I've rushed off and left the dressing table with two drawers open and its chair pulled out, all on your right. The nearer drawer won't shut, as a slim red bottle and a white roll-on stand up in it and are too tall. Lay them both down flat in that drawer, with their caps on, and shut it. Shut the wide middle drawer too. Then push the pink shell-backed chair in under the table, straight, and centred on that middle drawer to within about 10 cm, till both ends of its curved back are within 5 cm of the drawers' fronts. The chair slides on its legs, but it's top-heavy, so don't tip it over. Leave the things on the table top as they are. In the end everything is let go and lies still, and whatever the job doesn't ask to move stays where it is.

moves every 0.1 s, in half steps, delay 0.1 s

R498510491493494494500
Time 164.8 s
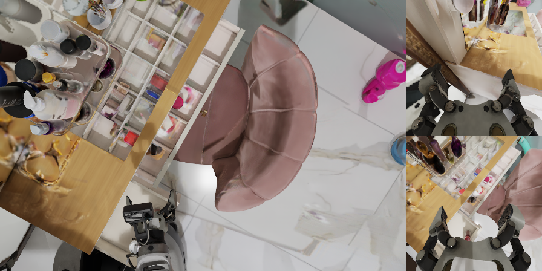C598 R452749183489559580599501512121e464743061 L330775135515526595599501485121e318710011

R496518483486490491500
R491524477481484485491
R488530473477480483491
R490534469473480482489
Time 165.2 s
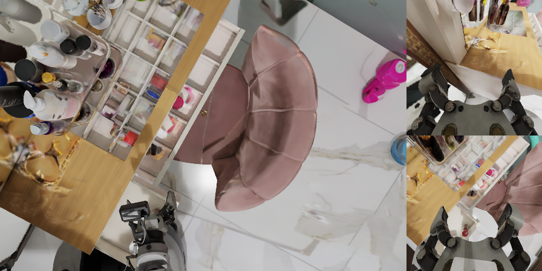C598 R451754179488569572598495521116e467743063 L330775135515526595599501485121e318710011

R490532469473480482494
R490530471476480480491e552484532
R490532471476480480493e560480534
R494536470474478478490
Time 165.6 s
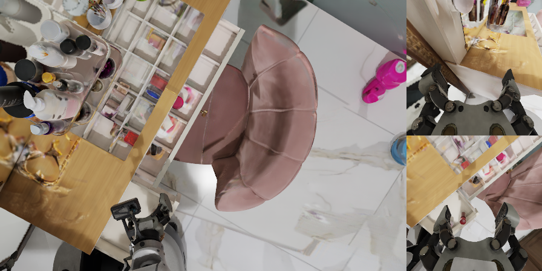C598 R448761172488583555593489536104e476740069 L330775135515526595599501485121e318710011

R494534470474480480494
R499534469474480478491e634406579
R508534471475478474494e608400585
R512532474475478474490
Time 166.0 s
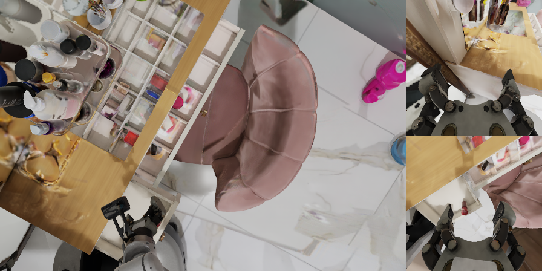C598 R445768165492593536585487551093e495728081 L330775135515526595599501485121e318710011

R508530475475478476493
R502530474474480478490e526422586
R502530474476480478494
R503528478477480476491
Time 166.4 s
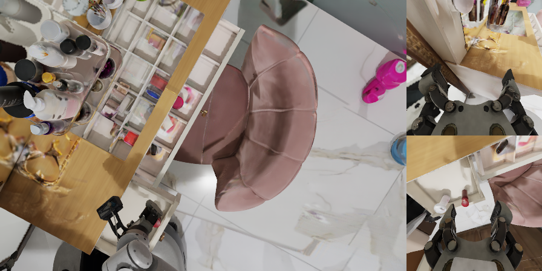C598 R444776158502599517574487566082e503713097 L330775135515526595599501485121e318710011

R497530475474480478494e482440580
R495528478476480478491
R494524482480480481493
R494516489486486489500
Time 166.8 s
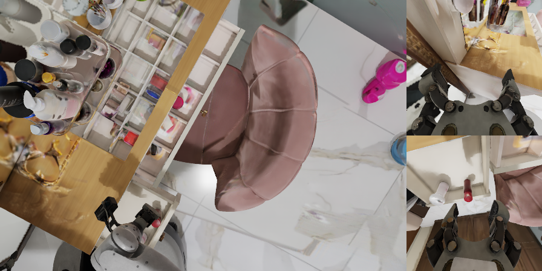C598 R443783151515599499562491578071e500703111 L330775135515526595599501485121e318710011

R498514491490490492494
R499514487488490491495e476478534
R497514485488490491500e472478535
R497510495492492492500
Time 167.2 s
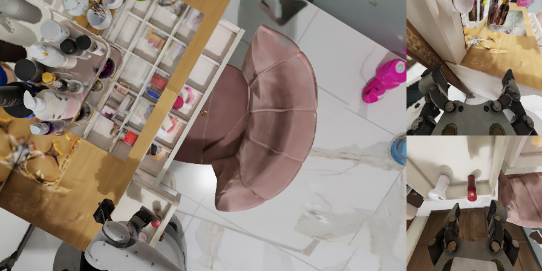C598 R442786148521597491555496583065e495700118 L330775135515526595599501485121e318710011

R497508495495494493500
R495508493493494494500
R496510491493494494500e478478526
R498510491493494494500e475472529
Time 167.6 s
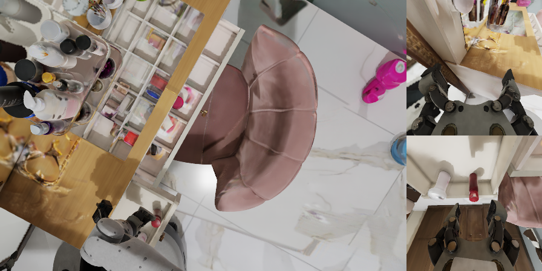C598 R441788146526596487551498586064e491698122 L330775135515526595599501485121e318710011

R500504498495494495500
hold
hold
hold
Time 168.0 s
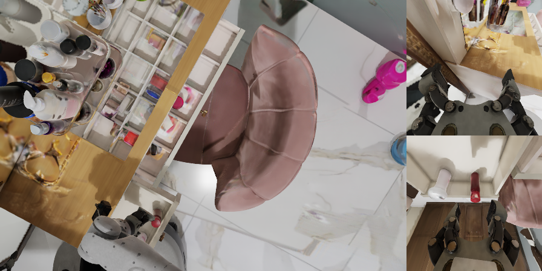C598 R441789145528595485549499587064e488695125 L330775135515526595599501485121e318710011

hold
R509526496
R516550493
R523564487
R520560486e489504504
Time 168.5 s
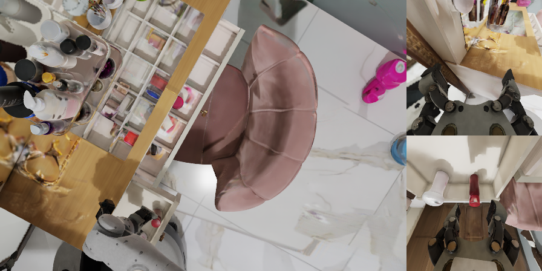C598 R443795145528595485549499587064e487697125 L330775135515526595599501485121e318710011

R515546489e487494512
R515532497
R511528498
R509528496
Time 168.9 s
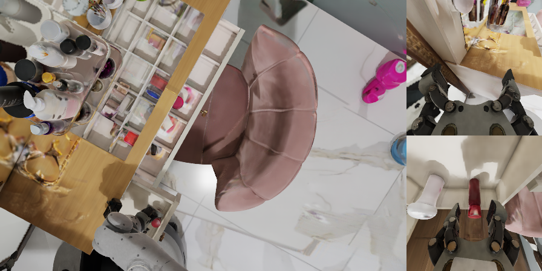C598 R446803143528595485549499587064e486698125 L330775135515526595599501485121e318710011

R505520495
R502508498500502500460e492492508
R500502500500500500460e494488509
R501500504502500498460
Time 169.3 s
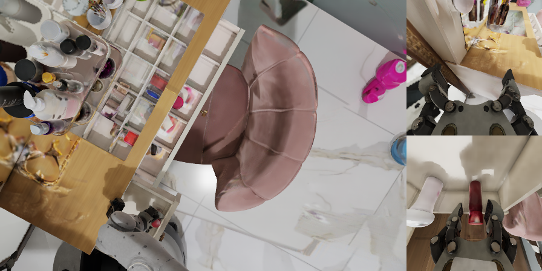C598 R447807142528595484550500587042e485698125 L330775135515526595599501485121e318710011

R500500502502500500468
R500500502500500500469
R500500500500500500469
R495492503503500505490
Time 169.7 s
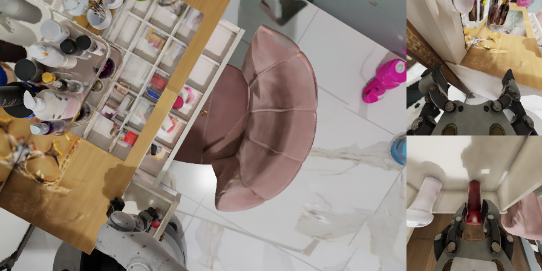C598 R447807142529595485549499587033e485698126 L330775135515526595599501485121e318710011

R491482504505500507490
R492476507505500507490
R494478507507500508490
R497486505505500505490
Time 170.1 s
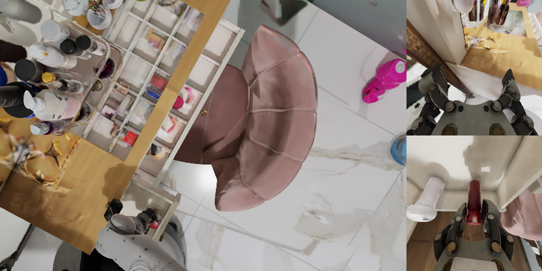C598 R446804143525596487549499587033e487696125 L330775135515526595599501485121e318710011

R500494502e501486504
Re497490505
hold
hold
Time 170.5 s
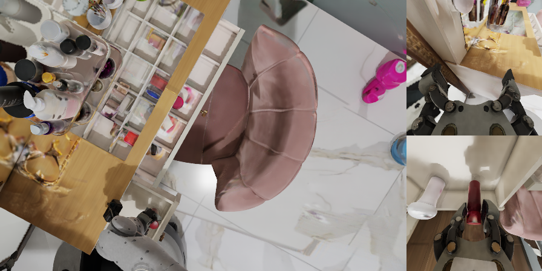C598 R446803143523597489549498587033e489694125 L330775135515526595599501485121e318710011

hold
R498500502504500509490
R495502503509500516490
R497502503513502523490
R493502505516502528490
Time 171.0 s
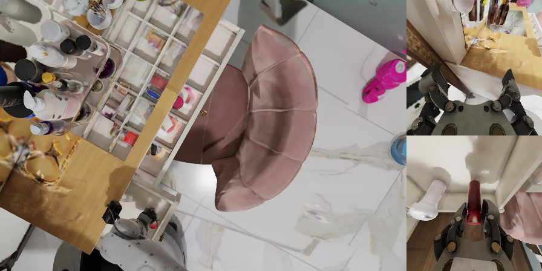C598 R444803144515599493549498587033e492693123 L330775135515526595599501485121e318710011

R495502503516502530490
R496502501515502532490
R498502502515502532490
R498502502516502530490
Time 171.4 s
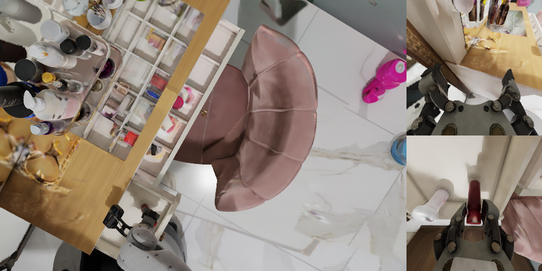C598 R441803146492600506549499587033e502692115 L330775135515526595599501485121e318710011

R498502500516502530490
R498504500516502530490
R500506498516502530490
R498506498516502530490e527510451
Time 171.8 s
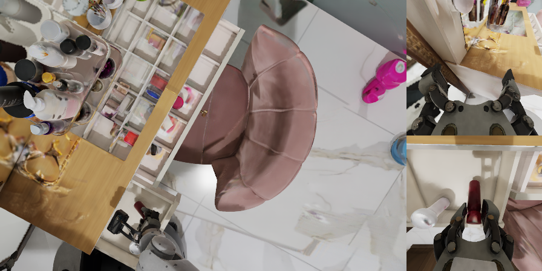C598 R439803147469593519550499587033e509692105 L330775135515526595599501485121e318710011

R500506498516502530490
R500506500516502530490
R502508500516502530490
R500508502516502530490
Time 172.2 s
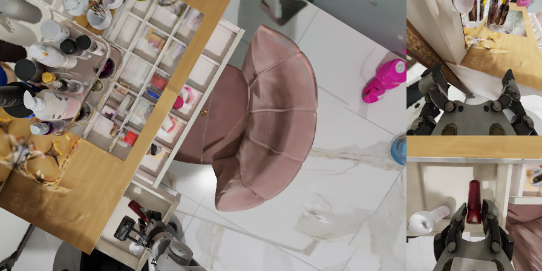C598 R436803148449580530550499587033e513694098 L330775135515526595599501485121e318710011

R500508500516502530490
R500508498514500530490
R487520505511500523490
R470530516511500517490
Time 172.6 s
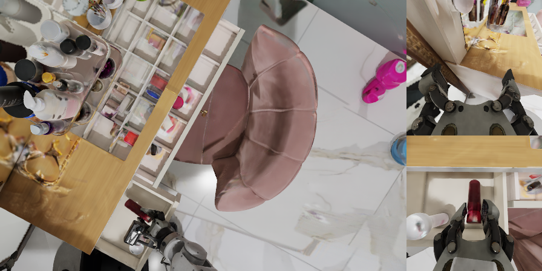C598 R435803149433563539550500586033e512698096 L330775135515526595599501485121e318710011

R457530519506500510490
R463528518
R468520515
R477516513
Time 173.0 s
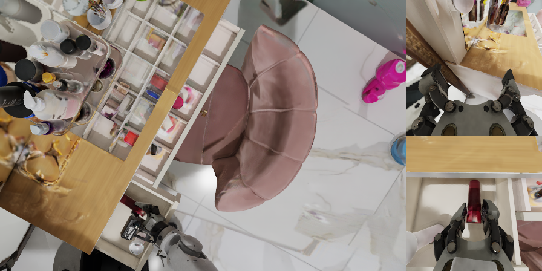C598 R429809153430558541550500586033e507705100 L330775135515526595599501485121e318710011

R486510507
R488508508e492514498
R490508508
R488508508
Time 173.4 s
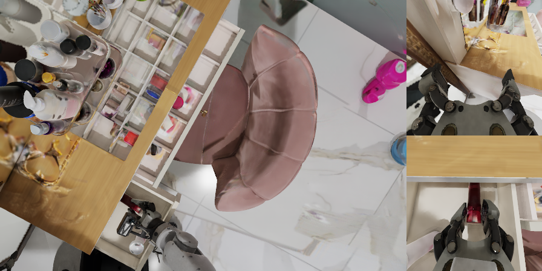C598 R426811154430558541550499586033e504707102 L330775135515526595599501485121e318710011

R489508506
R488508508
R488508508
R493506505
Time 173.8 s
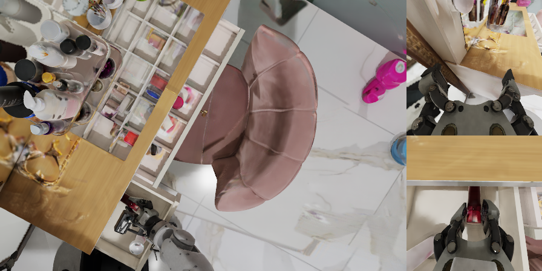C598 R423812156430558541550499586033e503709102 L330775135515526595599501485121e318710011

R498502502
hold
hold
hold
R500500502500500502524
